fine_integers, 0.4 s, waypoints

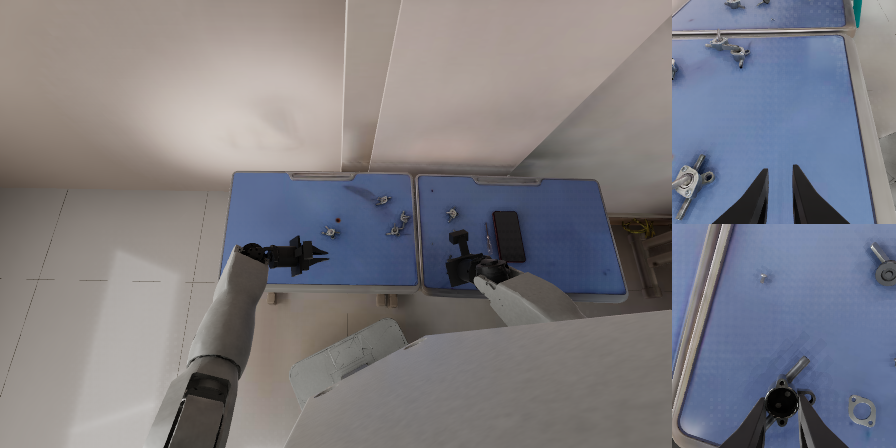R 226 -365 42, 35 -5 -94, -18 -98 -1, 20. L 405 -46 59, -28 -85 -44, -93 35 -9, 14. Base. Head -26 70. Camera 180 29 975, 31 -15 -94, -43 -90 0
22631,-36476,4183,30600,-2753,5557,1987,40533,-4612,5920,11689,-17898,8321,1450,0,0,0,-4538,12259

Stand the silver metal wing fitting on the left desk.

23657,-32546,3905,31340,4070,5452,1230,40544,-4616,5928,11699,-17891,8321,1532,-1,0,0,-4538,12260
